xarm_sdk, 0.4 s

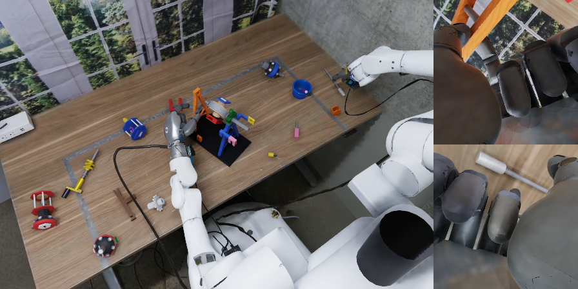R 449 -615 86, 32 21 -92, 25 92 29, 40, tips -61 -130 237, -60 -181 238, -24 -130 145, -1 -129 144, 15 -131 138. L 612 -20 143, 28 -93 -26, 95 30 -6, 10, tips -51 158 218, -51 177 218, -26 152 124, -7 162 127, 13 158 114. Camera -15 290 1093, 42 -27 -87, -54 -84 0
right.set_servo_cartesian([449.2, -615.2, 85.9, 162.3, 14.1, 160.4])
right.set_gripper_position(358)
right.move_thumb(-60.9, -129.5, 236.9)
right.move_index(-60.1, -181.2, 237.9)
right.move_middle(-24.3, -130.2, 144.8)
right.move_ring(-1.3, -129.1, 144.3)
right.move_little(15.1, -131.5, 138.4)
left.set_servo_cartesian([611.9, -20.4, 143.3, -166.0, 74.4, 121.1])
left.set_gripper_position(93)
left.move_thumb(-50.7, 158.5, 217.9)
left.move_index(-51.4, 176.8, 218.1)
left.move_middle(-25.7, 152.1, 124.4)
left.move_ring(-7.4, 162.0, 127.1)
left.move_little(13.5, 157.7, 113.7)

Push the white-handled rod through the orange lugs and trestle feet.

right.set_servo_cartesian([436.4, -634.4, 63.5, 172.7, 6.1, 165.0])
right.set_gripper_position(353)
right.move_index(-60.1, -181.3, 237.9)
right.move_ring(-1.3, -129.1, 144.4)
left.set_servo_cartesian([612.0, -20.6, 143.4, -166.4, 74.4, 120.6])
left.set_gripper_position(0)
left.move_thumb(-50.8, 158.4, 217.9)
